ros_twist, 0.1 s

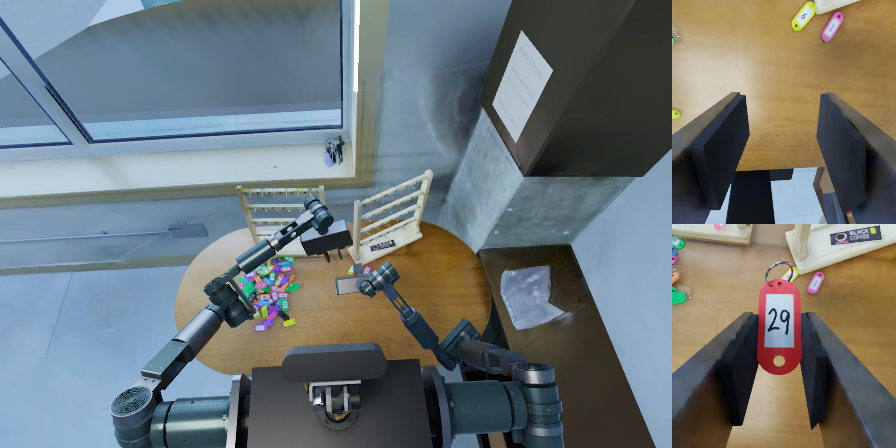R 429 -76 235, 49 4 -87, 8 -100 0, 20. L 515 -6 241, -8 -19 -98, 13 -98 17, 35. Camera -95 -11 1415, 53 -1 -85, -5 -100 -2

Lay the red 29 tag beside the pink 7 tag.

right_twist: {linear: {x: -0.029, y: -0.035, z: 0.047}, angular: {x: -0.04, y: 0.00, z: -0.75}}
right_gripper: {position: 0.014}
left_twist: {linear: {x: 0.009, y: 0.049, z: 0.027}, angular: {x: -0.11, y: -0.10, z: -0.71}}
left_gripper: {position: 0.035}
